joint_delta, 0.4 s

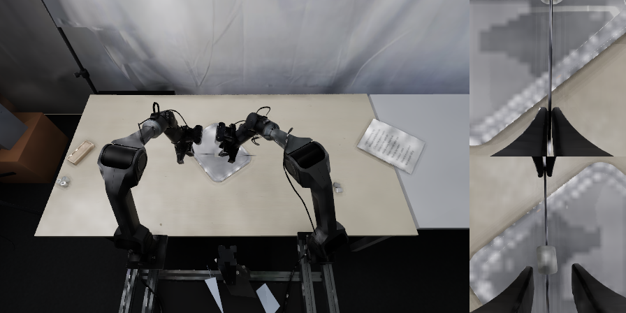R joints 30 125 -88 45 48 -86, 361 41 87, 2 58 -82, 100 -1 1, 30. L joints -10 114 -75 -21 55 92, 360 168 67, 0 -26 -97, -100 3 0, 2. Camera -162 -14 930, 51 1 -86, 1 -100 0

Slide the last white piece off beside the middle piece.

R521522499513471510501 L500500500500500500498
